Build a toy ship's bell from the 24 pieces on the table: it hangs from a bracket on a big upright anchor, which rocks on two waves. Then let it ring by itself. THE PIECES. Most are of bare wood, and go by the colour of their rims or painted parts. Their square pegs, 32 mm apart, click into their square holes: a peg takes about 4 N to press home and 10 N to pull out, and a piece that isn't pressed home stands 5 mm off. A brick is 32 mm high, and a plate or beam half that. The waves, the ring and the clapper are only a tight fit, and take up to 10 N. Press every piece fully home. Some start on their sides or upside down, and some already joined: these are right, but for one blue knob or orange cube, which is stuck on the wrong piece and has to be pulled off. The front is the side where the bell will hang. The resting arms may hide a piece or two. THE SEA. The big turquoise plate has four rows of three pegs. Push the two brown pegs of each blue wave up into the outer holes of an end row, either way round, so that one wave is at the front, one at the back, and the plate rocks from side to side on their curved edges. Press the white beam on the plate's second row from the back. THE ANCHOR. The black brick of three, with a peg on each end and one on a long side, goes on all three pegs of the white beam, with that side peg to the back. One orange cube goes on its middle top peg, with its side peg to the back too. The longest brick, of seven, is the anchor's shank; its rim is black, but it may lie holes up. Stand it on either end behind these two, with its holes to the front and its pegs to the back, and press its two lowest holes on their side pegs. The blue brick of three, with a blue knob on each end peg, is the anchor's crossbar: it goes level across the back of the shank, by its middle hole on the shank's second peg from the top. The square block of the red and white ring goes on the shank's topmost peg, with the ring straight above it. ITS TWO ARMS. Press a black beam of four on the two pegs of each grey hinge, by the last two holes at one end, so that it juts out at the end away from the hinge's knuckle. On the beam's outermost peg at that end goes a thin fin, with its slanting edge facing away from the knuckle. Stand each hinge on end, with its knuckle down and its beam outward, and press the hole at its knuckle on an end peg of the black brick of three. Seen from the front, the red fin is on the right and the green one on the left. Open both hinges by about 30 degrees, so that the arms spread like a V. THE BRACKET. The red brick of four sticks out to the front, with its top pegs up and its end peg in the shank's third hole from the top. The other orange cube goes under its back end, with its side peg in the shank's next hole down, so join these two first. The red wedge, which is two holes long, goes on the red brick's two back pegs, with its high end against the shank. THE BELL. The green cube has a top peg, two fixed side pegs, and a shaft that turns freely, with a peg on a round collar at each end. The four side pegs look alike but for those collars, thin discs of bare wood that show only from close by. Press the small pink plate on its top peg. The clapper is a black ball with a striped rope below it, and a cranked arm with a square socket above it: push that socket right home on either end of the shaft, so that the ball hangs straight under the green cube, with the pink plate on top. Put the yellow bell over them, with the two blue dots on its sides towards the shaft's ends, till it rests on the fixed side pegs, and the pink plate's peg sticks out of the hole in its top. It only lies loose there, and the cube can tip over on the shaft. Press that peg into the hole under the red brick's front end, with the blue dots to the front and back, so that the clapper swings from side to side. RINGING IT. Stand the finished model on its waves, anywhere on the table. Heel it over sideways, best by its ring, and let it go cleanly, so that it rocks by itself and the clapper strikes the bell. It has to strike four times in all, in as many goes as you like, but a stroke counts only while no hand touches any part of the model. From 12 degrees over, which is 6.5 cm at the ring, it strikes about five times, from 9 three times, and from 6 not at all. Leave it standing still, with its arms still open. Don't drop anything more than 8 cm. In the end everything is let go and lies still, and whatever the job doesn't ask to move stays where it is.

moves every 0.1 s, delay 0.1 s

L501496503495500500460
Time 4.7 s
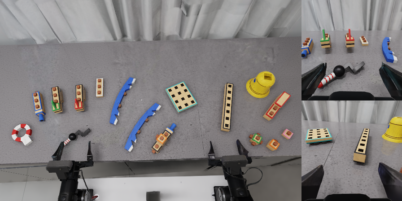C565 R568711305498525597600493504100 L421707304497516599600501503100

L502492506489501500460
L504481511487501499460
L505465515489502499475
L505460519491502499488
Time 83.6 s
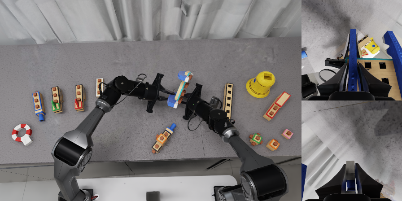C565 R527709357453556569468561428014 L519691346583554511529439574014

R497499499
R497499499
R498498499
hold
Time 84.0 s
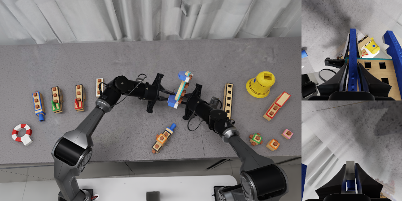C565 R526709357453556568467561428014 L519691346583554511529440574014

hold
hold
L500500500500500500539
L500500500500500500539
L500501500501501501530
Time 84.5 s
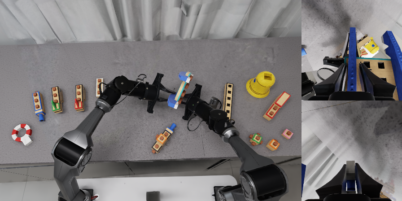C565 R525709357451555567467560427014 L519690346584553511526441577032

R504499502 L498506501504502503510
R505499503 L497506500504503503500
R505499503 L496506502504502503500
R505499503 L496506502503502503500
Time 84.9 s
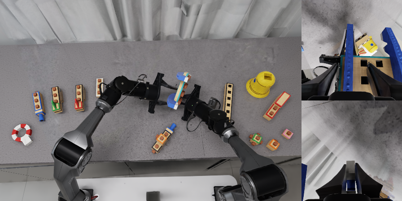C565 R524709356450555567467559426014 L520690345585552511526441577051

R504499502 L485498500
R503499502 L475489498
R502499502 L468482497
R502499501 L465480496
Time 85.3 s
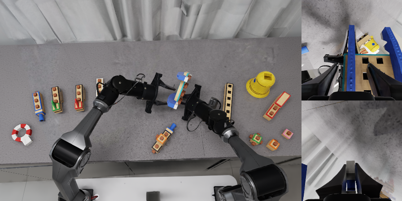C565 R525709356451556567467560427014 L516688345584553511529440575051

L471486496500499500500
L478493496
R500500502500499495490 L487499498
R500501504499497490490 L494503499
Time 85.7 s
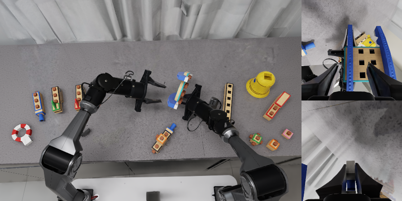C565 R526709357452556568468560427014 L508681343584553512528438574051

R500501506500496487490 L488500499499496500500
R499503507500496486490 L479497499499494500500
R500505508500496485490 L469492499500491500500
R501504509500497485490 L465490501501490499500
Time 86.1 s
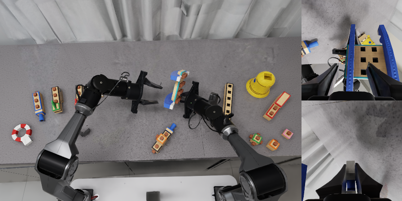C565 R525708358454561565481564426014 L503679342584553514526438574051

R502503511501497484490 L463491501502489499500
R503500513502498483490 L462492502502488499500
R503498516503497482490 L462492503501488499500
R502496519505496481490 L463492503501488499500
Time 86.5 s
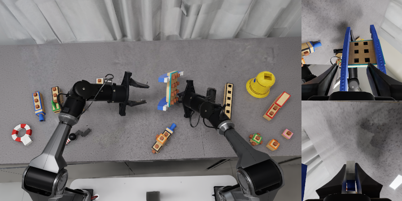C565 R524711358461572558499563422014 L491674340582551525518435574051

R501494521506495480490 L463492503501488499500
R499492522508494480490 L463494502500488499500
R498491523508494480490 L462495503500489499500
R497490523508493480490 L463496502499489499500
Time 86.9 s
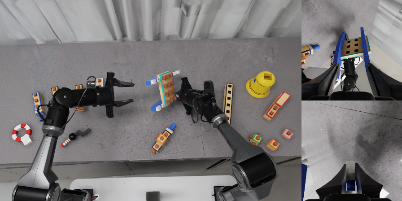C565 R525712360475581554521558422014 L479667338579549538509430571051

R495490522508492480490 L475502504498492499500
R495490522508491480490 L488506505496495499500
R494490522508490481490 L495511507495497499500
R494490521508490481490 L498512508495498499500
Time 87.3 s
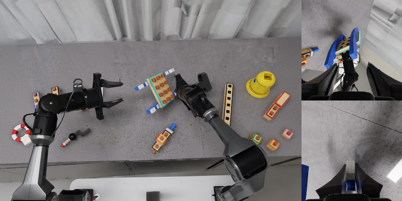C565 R525713363490585552541551424014 L471664337576548545504429570051

R494489521508490480490 L498512508496498499500
R494489521508489479490 L498512508496498499500
R495489521507488478490 L499511508496499499500
R495489520507488478490 L499508508497499499500
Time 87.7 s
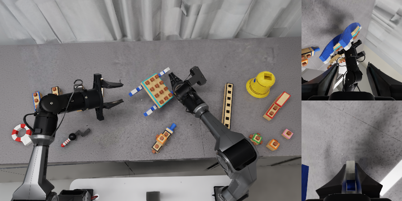C565 R525713367504586552557540429014 L471665337576548544504430571051

R496488520507488478490 L499504506
R497488520507488477490 L500501503
R497487520507488477490
R498486520507488476490
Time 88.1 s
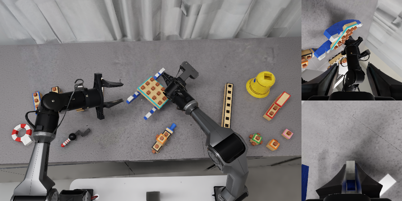C565 R524713370518583552573525436014 L471667339575549543503431573051

R499486520507488476490
R500486519507488476490
R500490518507490480490
R500494516508492484490
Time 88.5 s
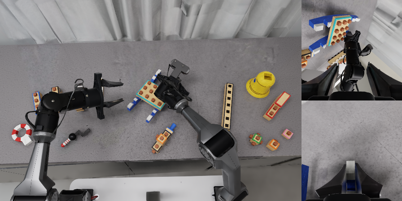C565 R523714373530578554583507444014 L471667339576549544503431573051

R501492514508494489490
R501491512508495493490
R501491510508496495490
R500493510508496496490
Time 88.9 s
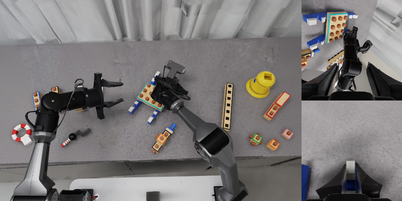C565 R523717374534576555585500447014 L471667339576549543503431573051

R500495510508496497490
R499497510507496497490
R500497509507496496490
R500495509507496496490
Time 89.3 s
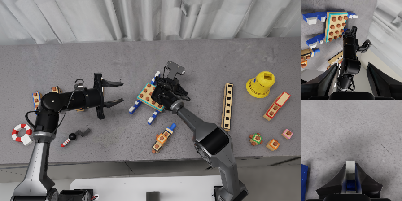C565 R523718375534575556585501447014 L471667339576549543503431573051

R500494509506496496490
R500495509506496496490
R500495509506496496490
R500495509506496496490
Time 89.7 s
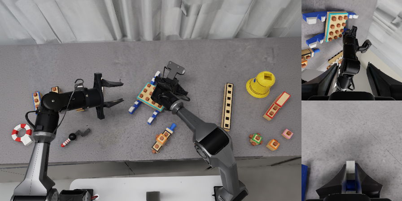C565 R523718375534575557585501447014 L471667339576549543503431573051

R501495507505496497490
R502496505503497497490
R502498503502499498490
R503499502
